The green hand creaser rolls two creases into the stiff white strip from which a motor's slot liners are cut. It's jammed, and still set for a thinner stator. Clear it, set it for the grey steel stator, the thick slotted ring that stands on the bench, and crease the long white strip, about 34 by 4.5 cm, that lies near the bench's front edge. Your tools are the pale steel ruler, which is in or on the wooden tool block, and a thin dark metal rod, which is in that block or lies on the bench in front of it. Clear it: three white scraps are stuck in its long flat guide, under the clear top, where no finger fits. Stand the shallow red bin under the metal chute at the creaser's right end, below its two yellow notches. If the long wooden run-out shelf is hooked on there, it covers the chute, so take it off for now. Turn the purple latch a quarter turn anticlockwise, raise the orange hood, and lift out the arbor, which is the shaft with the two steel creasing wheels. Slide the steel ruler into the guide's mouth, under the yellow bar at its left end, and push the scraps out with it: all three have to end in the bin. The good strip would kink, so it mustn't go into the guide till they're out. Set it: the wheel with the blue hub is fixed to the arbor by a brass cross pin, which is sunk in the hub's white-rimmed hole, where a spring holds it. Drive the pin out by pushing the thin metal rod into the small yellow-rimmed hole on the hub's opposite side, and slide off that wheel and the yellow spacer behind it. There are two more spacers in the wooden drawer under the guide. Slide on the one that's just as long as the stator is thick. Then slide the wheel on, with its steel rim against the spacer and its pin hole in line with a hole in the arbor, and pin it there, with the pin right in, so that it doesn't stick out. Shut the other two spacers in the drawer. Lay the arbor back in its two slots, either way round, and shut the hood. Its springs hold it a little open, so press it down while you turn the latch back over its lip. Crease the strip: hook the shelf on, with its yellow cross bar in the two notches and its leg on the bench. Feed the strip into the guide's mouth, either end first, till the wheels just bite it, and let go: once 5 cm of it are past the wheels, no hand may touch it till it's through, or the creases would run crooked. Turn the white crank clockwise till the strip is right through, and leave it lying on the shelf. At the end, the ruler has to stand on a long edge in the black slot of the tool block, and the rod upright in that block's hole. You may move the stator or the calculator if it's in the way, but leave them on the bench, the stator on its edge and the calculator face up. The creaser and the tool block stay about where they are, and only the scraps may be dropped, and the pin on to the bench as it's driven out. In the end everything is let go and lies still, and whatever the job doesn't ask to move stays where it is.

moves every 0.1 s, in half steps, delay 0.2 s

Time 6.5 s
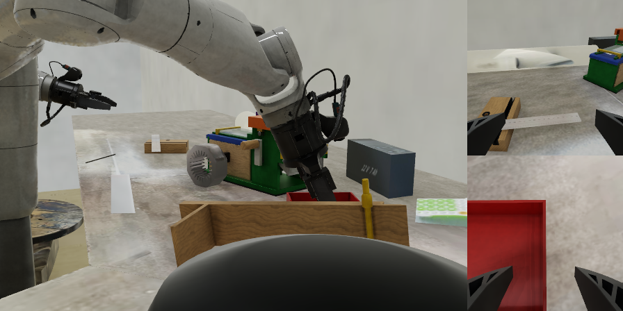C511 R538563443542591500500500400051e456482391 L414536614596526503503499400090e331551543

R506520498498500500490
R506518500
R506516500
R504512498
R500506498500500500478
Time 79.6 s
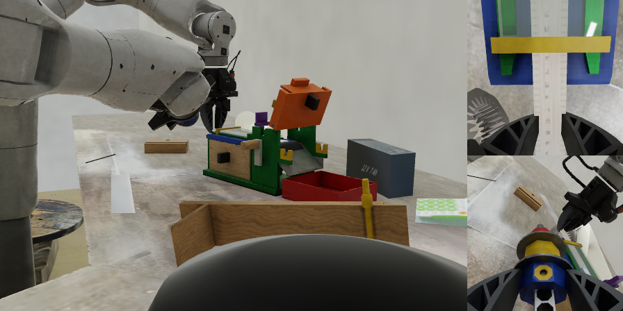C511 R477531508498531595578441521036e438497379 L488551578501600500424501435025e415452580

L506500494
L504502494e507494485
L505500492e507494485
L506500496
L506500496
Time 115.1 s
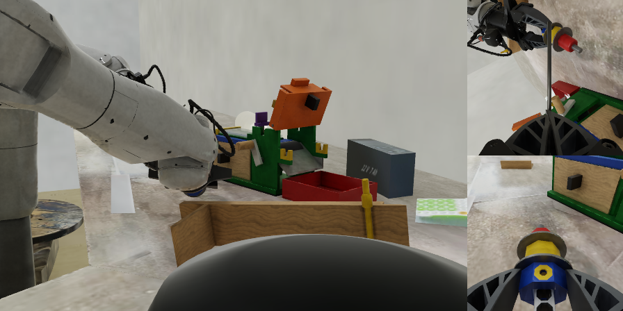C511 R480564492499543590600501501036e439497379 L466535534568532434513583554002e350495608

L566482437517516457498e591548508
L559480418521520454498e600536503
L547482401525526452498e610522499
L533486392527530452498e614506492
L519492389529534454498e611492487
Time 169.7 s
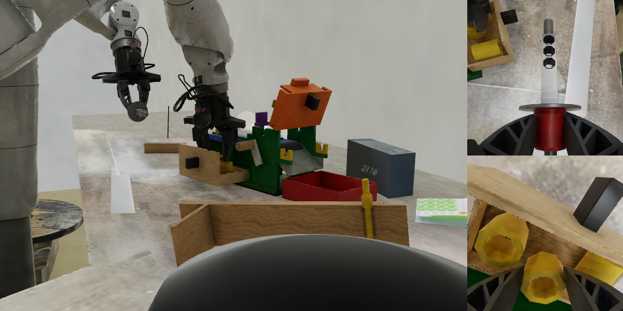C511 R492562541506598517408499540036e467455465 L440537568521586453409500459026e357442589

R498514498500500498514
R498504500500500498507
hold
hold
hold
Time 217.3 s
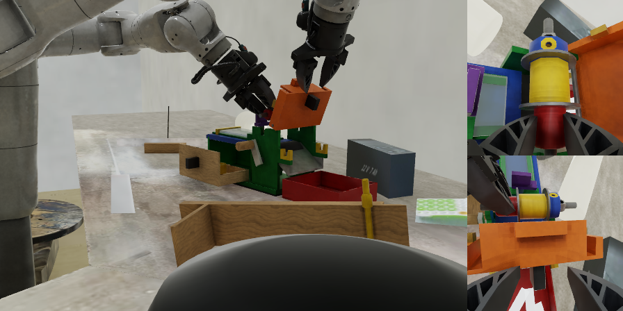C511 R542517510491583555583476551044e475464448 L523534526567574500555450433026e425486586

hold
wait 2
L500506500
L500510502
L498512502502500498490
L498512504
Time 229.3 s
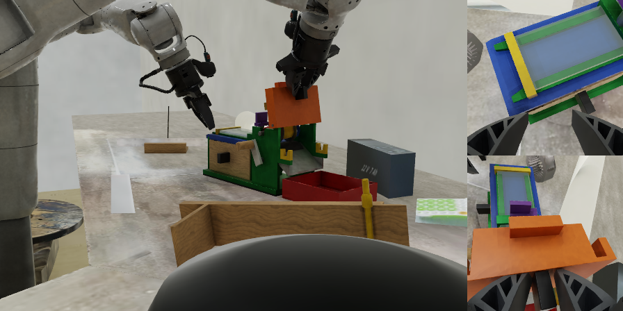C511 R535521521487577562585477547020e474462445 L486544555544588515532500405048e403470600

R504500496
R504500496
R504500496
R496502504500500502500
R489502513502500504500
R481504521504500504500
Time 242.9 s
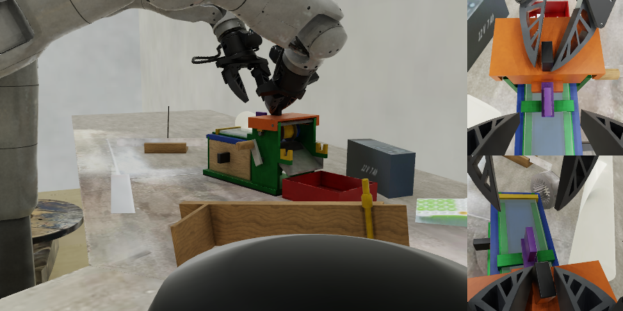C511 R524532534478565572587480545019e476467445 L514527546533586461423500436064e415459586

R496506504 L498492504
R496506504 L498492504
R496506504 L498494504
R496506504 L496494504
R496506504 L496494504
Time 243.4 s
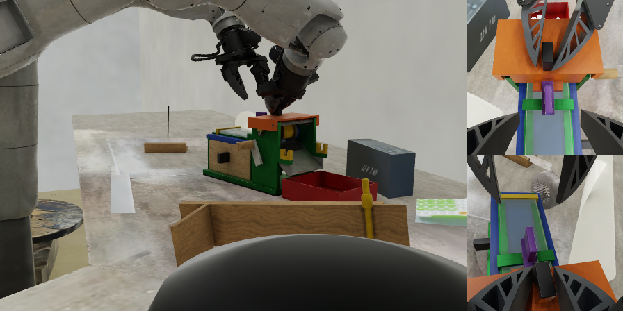C511 R524532534478565572587480545019e476467445 L514525547533586461423500436064e415458586

R496506504 L498494504
R496506504 L500496502
R496506504
R496506504
R496506504
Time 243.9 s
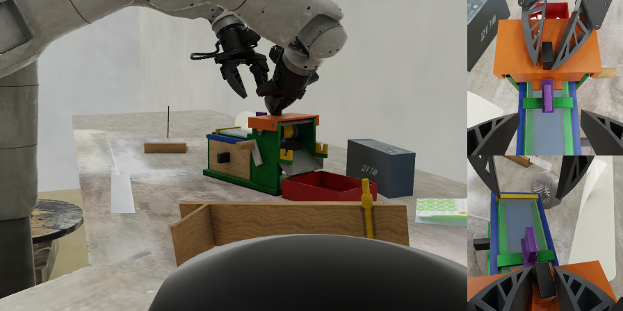C511 R524532534478565572587480545019e476467444 L513524547533586461423500436064e414458586

R496506504
R496506504
R496506504
R496506504
R498504502500500502509
R500502500
R502500498500500500517
R502500498500502498517
R503476490500502498517
R503456480498500500509
R509442479500500500512
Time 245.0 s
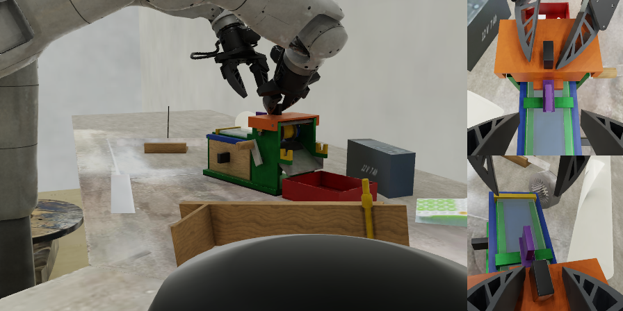C511 R525531533478565572588480544036e476467444 L513524548533586462424500436064e414458586

R509440481502500500508
R505462490
R502484498
R496498502
R496500502
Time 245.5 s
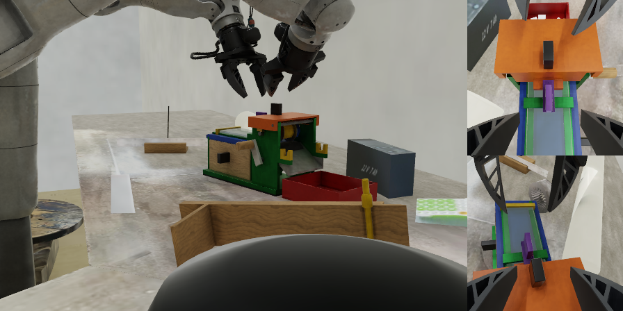C511 R527521528479566572588480544049e474463441 L513524548533586462424500436064e414458586

R496498502
R498498502
hold
hold
R498498502
R498498502
R498498502
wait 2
R500504496498498498500e500498500
R501512480492498495500e496490494
R505524454481498487500e489478485
R509532425475498482500e482468475
R511536401468498478500e476460468
R512540377462496474500e469456462
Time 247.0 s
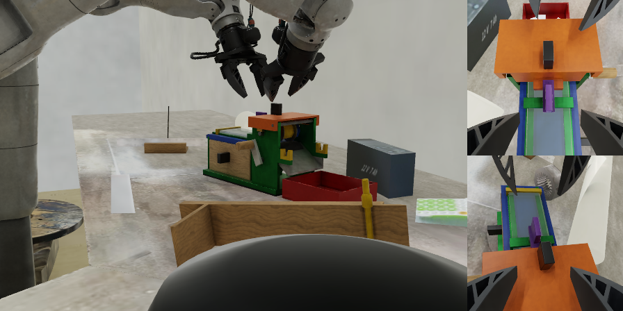C511 R527524522482573566586479547049e473460439 L513524548533586461424500436064e414458586

R509540359460494475500e463454458
R503538341458494475500e457452453
R497534330458492475500e450454447
R485528329460488479500e446458443
R473528331463488482500e442464442
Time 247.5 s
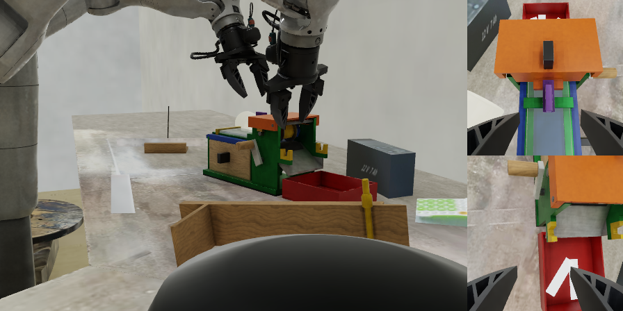C511 R530534488499594535577478560049e464449429 L513524548533586461424500436064e414458586

R459528340467486484500e438468440
R446528357471482488500e438476442
R438530378478480493500e440482444
R433532400482480495500e442490448
R431534422486480497500e447496451
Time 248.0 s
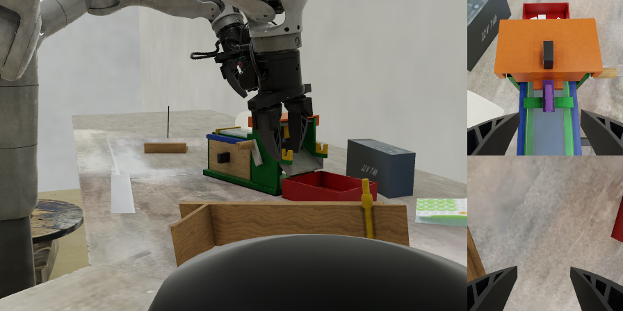C511 R522540447512599506564487576049e449441415 L513524548533586461424500436064e414458586

R432534444492478499500e453500457
R437530462496480500500e459502463
R446526476498484502500e468504470
R459520487498488502500e479504479
R476512494500494500500e487504487
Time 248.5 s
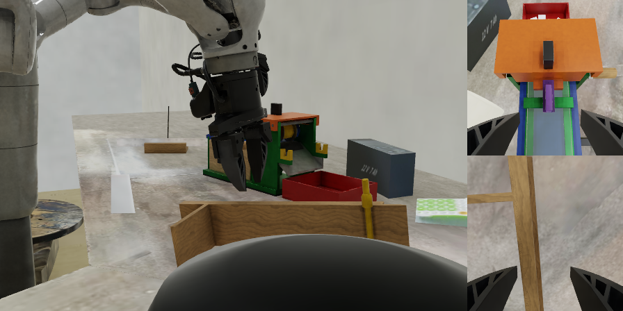C511 R506548431515599499548494587049e437440404 L513524548533586461424500436064e414458586

R490506499e494502494
hold
hold
hold
hold
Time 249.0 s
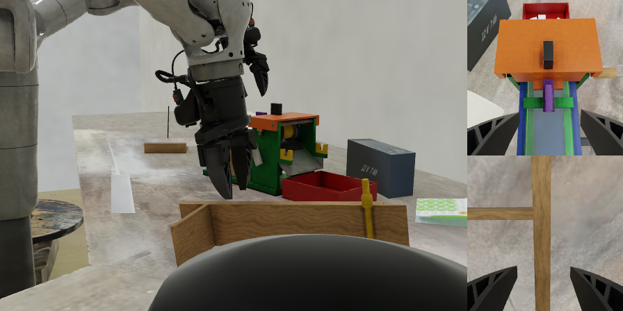C511 R502550430515599499544494589049e435440402 L513524548533586461424500436064e414458586

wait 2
R502512500500500500484
R504524500500500502484
R502530500500498502491
R504528500
R502530502
R502530502
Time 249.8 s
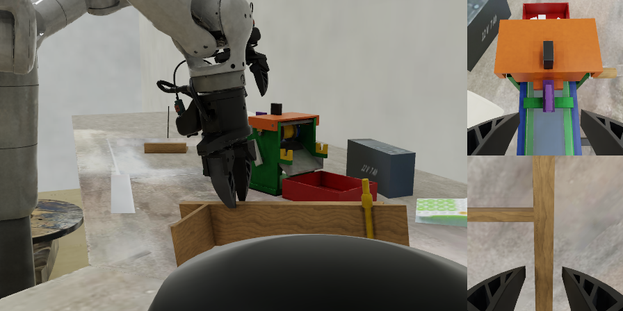C511 R503555430515599499544494590034e437442401 L513524548533586461424500436064e414458586

R502520502
R502508500500500500472
R502500500500500500472
R502500500500500500484
R502500500500500500490
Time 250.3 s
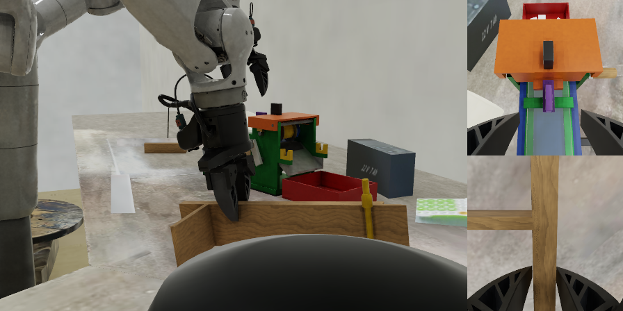C511 R503559430514599499544494590019e440444401 L513524548533586461424500436064e414458586

R500500500500500500490
R500500500500500500490
R500480502
R500460502
R504432500
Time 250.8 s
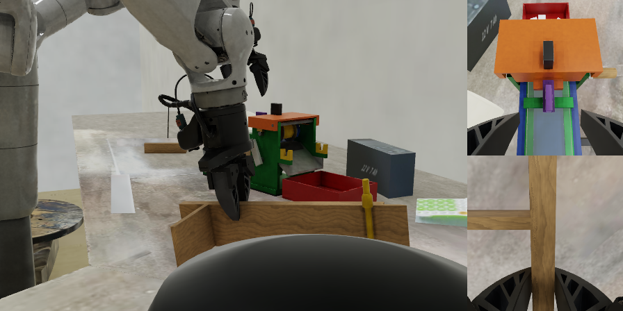C511 R503559430514599499544494590016e439444401 L513524548533586461424500436064e414458586

R504418498
R508410495
R508410497
R508444499
R506478500
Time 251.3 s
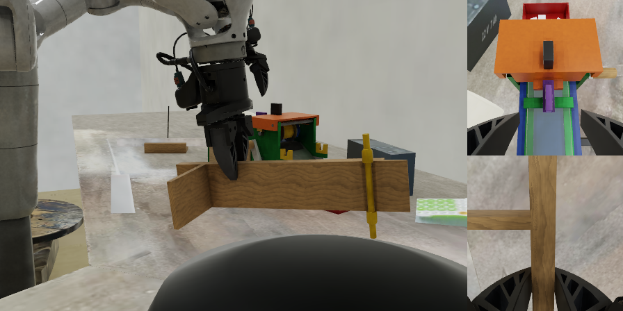C511 R502542430513599500544494590016e431438403 L513524548533586461424500436064e414458586

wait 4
R502500502e502500502
R504506506506500500490e502502500
R507514514514500497490e502504496
R507524518518500495490e501506492
R504528524522500495490e501508490
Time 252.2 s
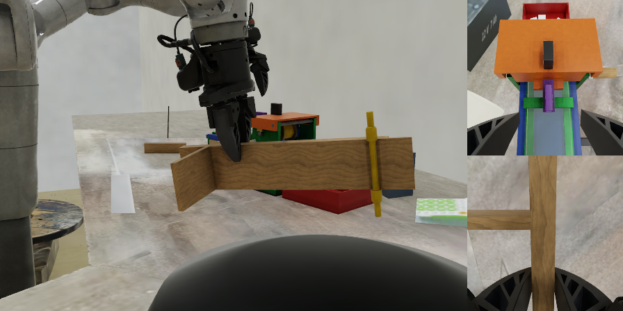C511 R504538431515599503544491589016e429436404 L513524548533586461424500436064e414458586

R504528528528500494490e501508490
R504526530532500494490e501510488
R502524532534502494490e501512486
R498522536536502494490e501512486
R497516538538502491490e501512486
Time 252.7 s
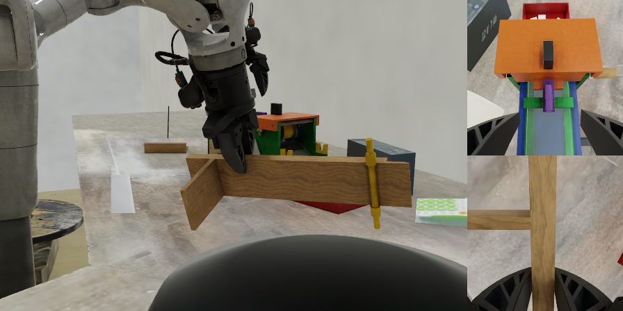C511 R506544439521594527542467584016e429438401 L513524548533586461424500436064e414458586

R492510537538502491490e501512486
R492504533538502493490e501512486
R490500531536502494490e503512488
R490494527534504494490e501512488
R487492523532504496490e499510488
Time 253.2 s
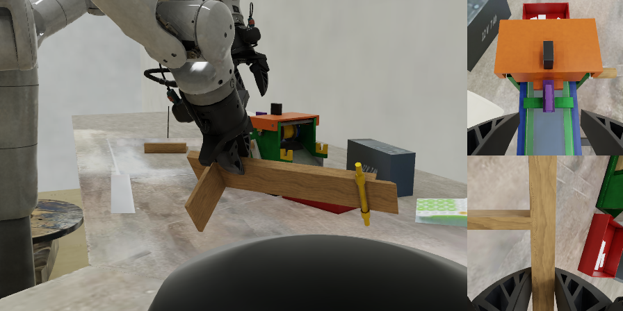C511 R505545449529578556539437567016e429441398 L513524548533586461424500436064e414458586

R491490517528504496490e501510490
R491490513522504497490e501508492
R493492511516502497490e500506494
R494494506510500499490e500504496
Re500502498
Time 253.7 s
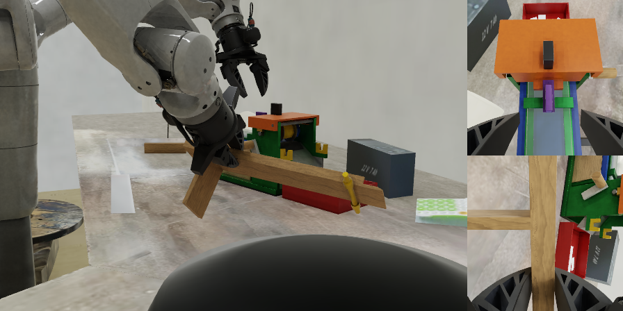C511 R503543454534561572537421549016e429443396 L513524548533586461424500436064e414458586

hold
hold
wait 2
R504502504504504498490e504506494
R509508509516508495490e511526481
R509516519532514492490e522552464
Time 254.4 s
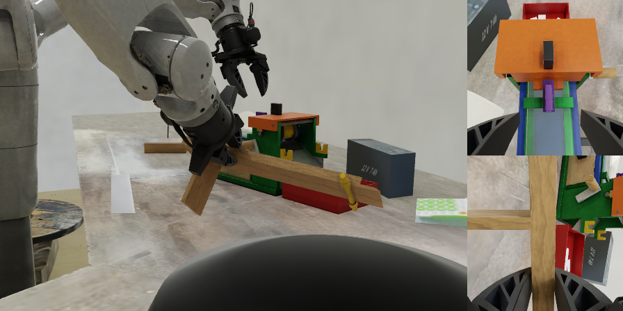C511 R503542454534558574537419546016e430445394 L513524548533586461424500436064e414458586

R508526524544520491490e529576452
R500530524549524491490e531592450
R489528523549526489490e527602452
R478526524547524489490e521604460
R469522522542520493490e518598471
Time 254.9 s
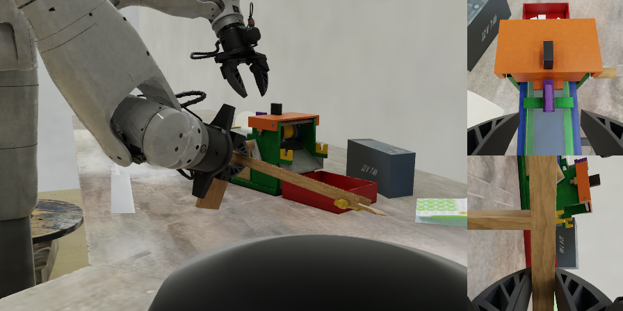C511 R506545459552527581532406510016e435460386 L513524548533586461424500436064e414458586

R469516516532516496490e511578481
R479508509520510497490e505550490
R488506505508504499490e504522496
R496502502
hold
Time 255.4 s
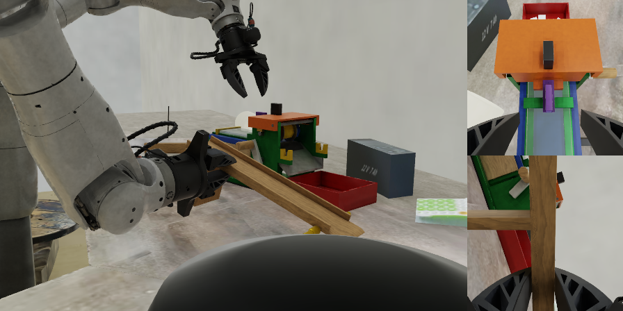C511 R501548463565500576524405479016e438479380 L513524548533586461424500436064e414458586

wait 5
R500512500
R500522500
R500526500
R500524500
R500518500
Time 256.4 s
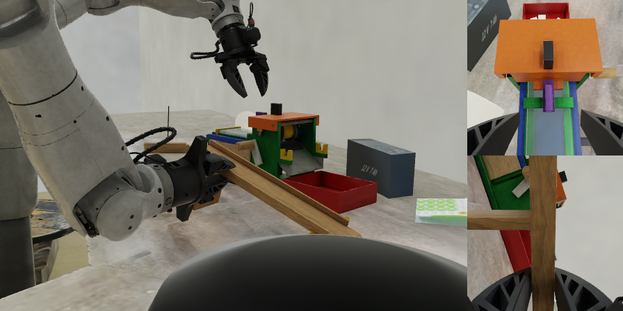C511 R500551463565500576524405479016e438481379 L513524548533586461424500436064e414458586

R498510500500500500524
R498504500500500500524
R498502500500500500518
R498504500
R498504500
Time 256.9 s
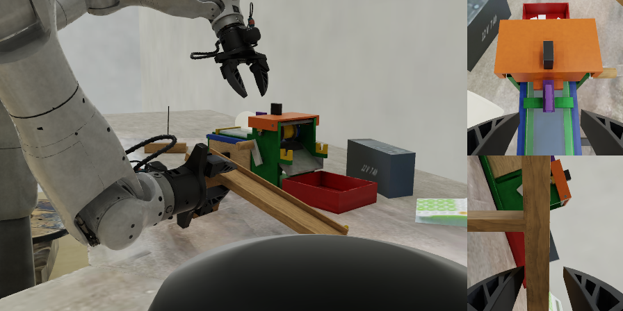C511 R501553463565499576524405479037e438484379 L513524548533586461424500436064e414458586

R498504500
R498504500
R494504494500498502540
R491504489500500502540
R491502485498500500537
R489502487498500500518
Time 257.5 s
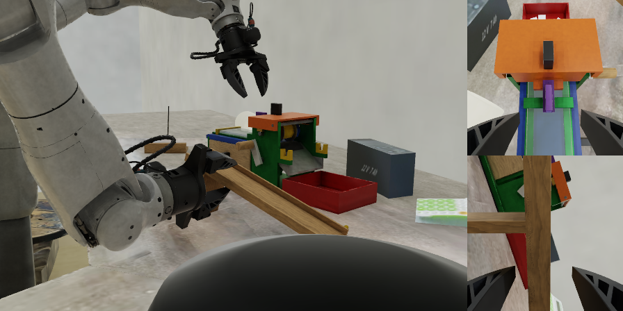C511 R500553463565499576524405479062e438484379 L513524548533586461424500436064e414458586

R489502489500500500507
R491502493
R493502492
R493502490
R493502492
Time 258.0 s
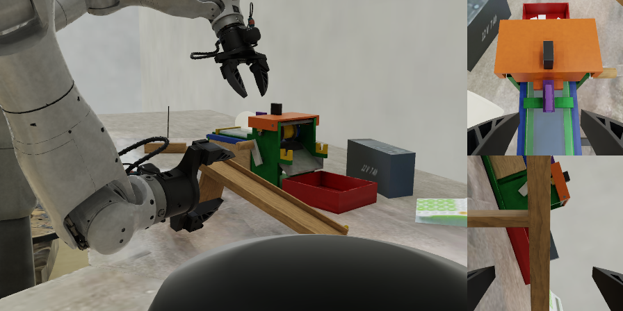C511 R498553460565499576524405479088e438482379 L513524548533586461424500436064e414458586

R493502492
R494502494
R494502494
R494502494
R494502494
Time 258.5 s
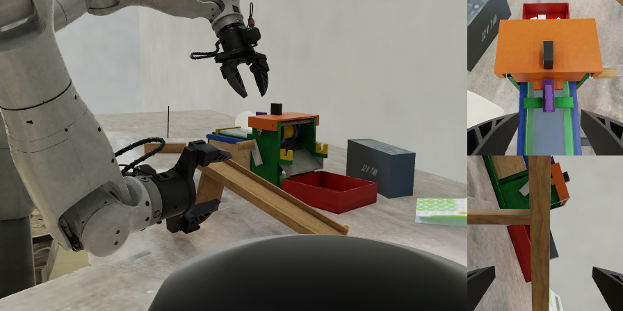C511 R497553458565499576524405479088e438481379 L513524548533586461424500436064e414458586

R496502494
R496502494
R496502494
R496502494e508490505
R496500494e508490505
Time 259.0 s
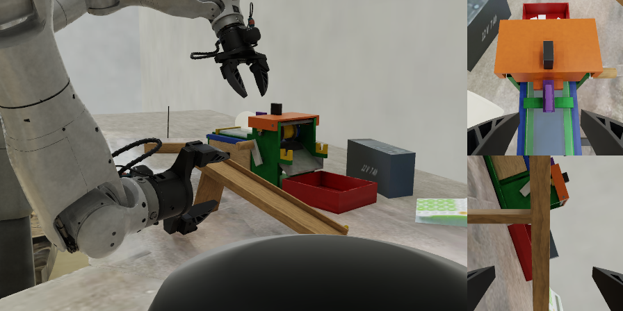C511 R496553457565499576524405479088e438481380 L513524548533586461424500436064e414458586

R496500494
R498500496
hold
hold
hold
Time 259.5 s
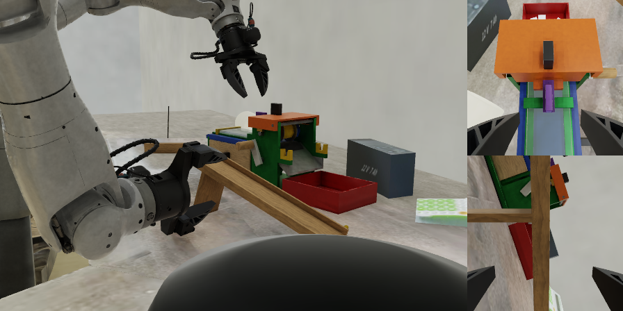C511 R495553456565499576524405479088e440478381 L513524548533586461424500436064e414458586

R500496498489494493500e500484504
R502486494462482472500e503448514
R509472487430470449500e504406532
R517464483413460434500e503382550
R521458483413458430500e502382562
R523460484428462437500e500402562
R516472493453474459500e499438546
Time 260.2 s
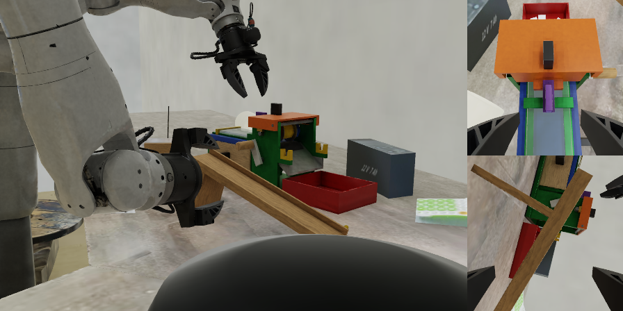C511 R496549454549520585484406530088e440463387 L513524548533586461424500436064e414458586

R508488497481490483500e499474520
R502496502
hold
hold
hold
